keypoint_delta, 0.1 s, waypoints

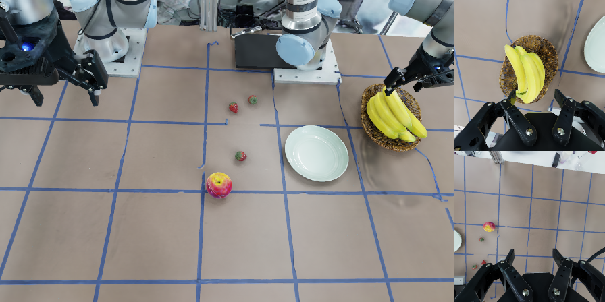R -251 424 329, -5 100 -5, -99 -5 -10, 88. L 571 651 594, 8 100 5, -98 9 -15, 87. Camera 802, 6 87 49, 100 -6 0

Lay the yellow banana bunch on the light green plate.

R500500500 L501501502495501499503500502
